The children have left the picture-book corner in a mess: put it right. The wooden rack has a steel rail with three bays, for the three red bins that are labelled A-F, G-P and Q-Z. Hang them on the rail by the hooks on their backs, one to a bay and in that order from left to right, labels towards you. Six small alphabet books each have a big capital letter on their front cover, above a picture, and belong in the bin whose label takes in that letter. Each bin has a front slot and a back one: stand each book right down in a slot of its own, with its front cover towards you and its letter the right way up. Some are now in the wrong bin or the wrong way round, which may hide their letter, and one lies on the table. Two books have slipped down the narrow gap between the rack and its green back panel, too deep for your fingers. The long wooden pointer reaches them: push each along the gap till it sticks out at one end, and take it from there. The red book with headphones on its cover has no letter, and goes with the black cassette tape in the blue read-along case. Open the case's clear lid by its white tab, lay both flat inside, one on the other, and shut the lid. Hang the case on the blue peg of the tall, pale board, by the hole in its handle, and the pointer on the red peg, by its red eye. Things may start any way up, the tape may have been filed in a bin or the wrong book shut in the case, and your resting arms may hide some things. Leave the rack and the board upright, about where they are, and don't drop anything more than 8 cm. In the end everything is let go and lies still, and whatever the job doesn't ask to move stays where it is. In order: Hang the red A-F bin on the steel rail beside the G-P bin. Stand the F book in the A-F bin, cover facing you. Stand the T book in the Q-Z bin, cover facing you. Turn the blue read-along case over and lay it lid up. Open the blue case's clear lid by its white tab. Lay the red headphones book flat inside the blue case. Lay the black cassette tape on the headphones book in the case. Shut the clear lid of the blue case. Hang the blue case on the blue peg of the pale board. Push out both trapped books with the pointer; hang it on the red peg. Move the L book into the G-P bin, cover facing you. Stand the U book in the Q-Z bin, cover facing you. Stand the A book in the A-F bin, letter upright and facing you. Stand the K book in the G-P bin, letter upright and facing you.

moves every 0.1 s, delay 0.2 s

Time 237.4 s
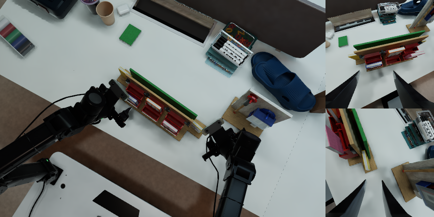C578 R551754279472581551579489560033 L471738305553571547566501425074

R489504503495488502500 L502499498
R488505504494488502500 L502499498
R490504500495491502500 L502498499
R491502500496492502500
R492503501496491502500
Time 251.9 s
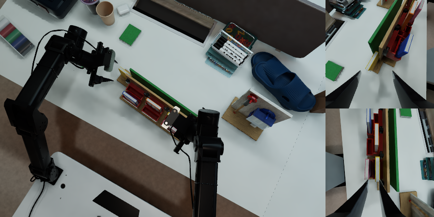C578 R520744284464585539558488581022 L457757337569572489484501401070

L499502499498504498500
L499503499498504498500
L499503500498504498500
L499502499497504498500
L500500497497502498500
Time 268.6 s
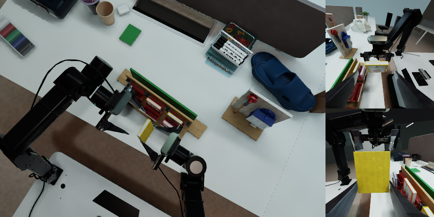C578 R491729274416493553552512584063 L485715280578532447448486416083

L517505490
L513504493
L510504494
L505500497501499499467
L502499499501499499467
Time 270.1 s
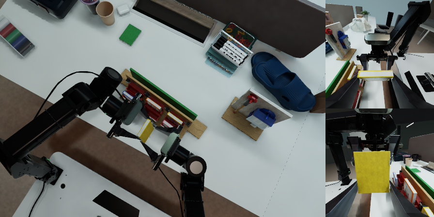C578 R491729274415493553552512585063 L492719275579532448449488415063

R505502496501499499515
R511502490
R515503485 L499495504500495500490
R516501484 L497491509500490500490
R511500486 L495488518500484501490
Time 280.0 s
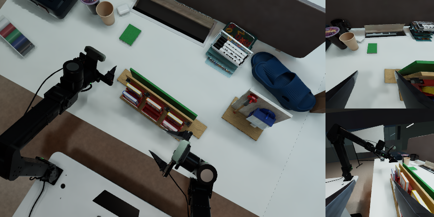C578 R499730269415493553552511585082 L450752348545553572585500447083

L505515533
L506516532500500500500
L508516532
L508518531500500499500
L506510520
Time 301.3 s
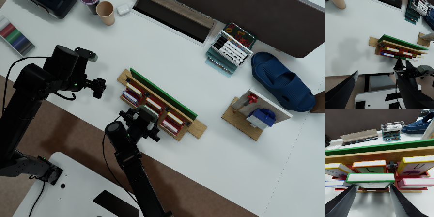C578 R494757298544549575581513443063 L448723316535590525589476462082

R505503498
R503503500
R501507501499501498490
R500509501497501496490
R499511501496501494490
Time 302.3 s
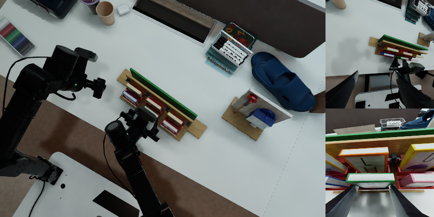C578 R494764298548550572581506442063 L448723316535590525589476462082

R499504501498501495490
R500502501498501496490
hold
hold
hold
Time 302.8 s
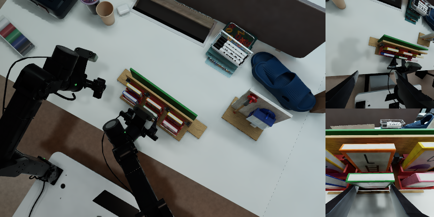C578 R493765299551549571581501441063 L448723316535590525589476462082

hold
R500501499500500499514
R500501499500500499512
R500501499500500500509
hold
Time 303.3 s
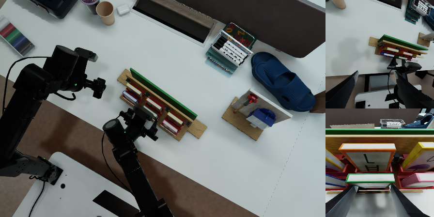C578 R493766299551549571581500441074 L448723316535590525589476462082

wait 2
R495495493
R490489488
R487486483501500500513
R489483483501501500513
R490482481501502500508
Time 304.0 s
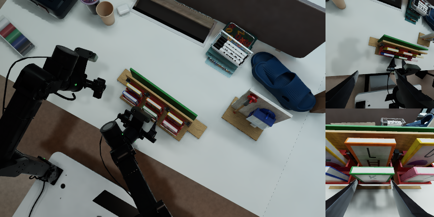C578 R490764295550550571582499443079 L448723316535590525589476462082

R490483480
R491484484
R493485487
R495487489
R495487490
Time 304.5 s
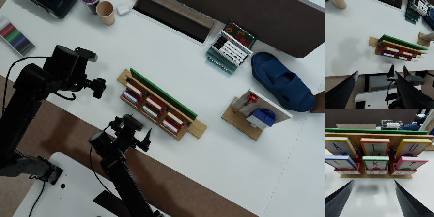C578 R484759287551550570582499442087 L448723316535590525589476462082

R496489492
R498489494
R500490496
R499490496
R498490495
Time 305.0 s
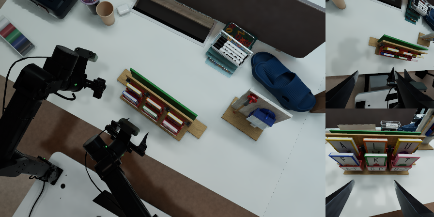C578 R482757284551550570581499442087 L448723316535590525589476462082

R497490494
R499491496
R501492498
R502493500
R502493500
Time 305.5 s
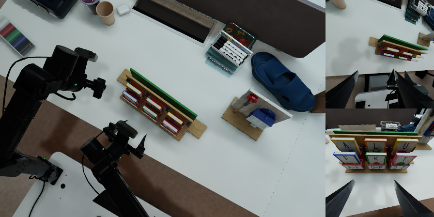C578 R481756282551550570581499442087 L448723316535590525589476462082

R502493500
R502493500
R502494500
R502494500
R502494500
R502494500
R502494500
R502494500
R501495500
R501497500
hold
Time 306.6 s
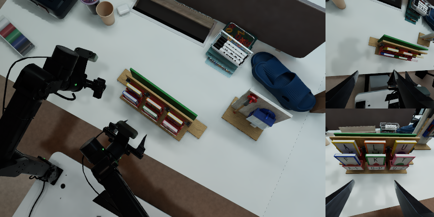C578 R481754282551549570581499441087 L448723316535590525589476462082

hold
hold
hold
hold
hold
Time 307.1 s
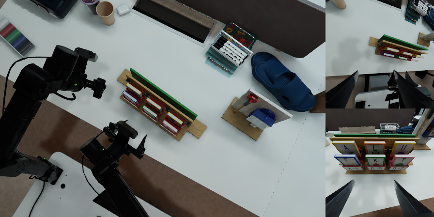C578 R481754282552549570581499441087 L448723316535590525589476462082

hold
hold
hold
hold
hold
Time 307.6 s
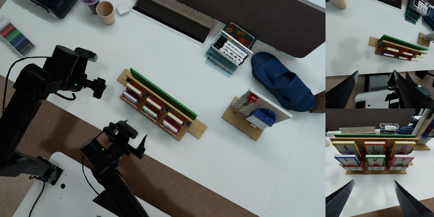C578 R481754282552549570581500441087 L448723316535590525589476462082

hold
hold
hold
hold
hold
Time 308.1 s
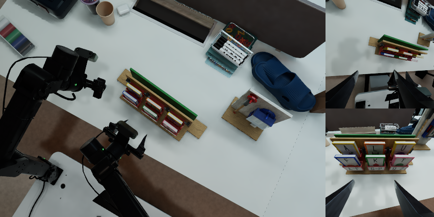C578 R481754282552549570581500441087 L448723316535590525589476462082

done
